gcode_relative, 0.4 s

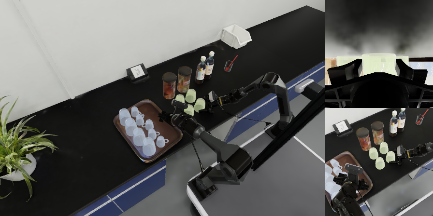R 411 -21 23, 51 73 -45, -82 58 1, 70. L 322 286 207, 58 -17 -79, 63 71 31, 79. Camera -121 618 1002, 53 -33 -78, -53 -85 0

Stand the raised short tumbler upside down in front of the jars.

T1 G91 G1 X-2.7 Y-4.3 Z3.4 A-0.1 B-0.1 C-0.3 S85.4
T2 G91 G1 X-1.4 Y84.9 Z-30.7 A-5.8 B3.4 C20.0 S78.3
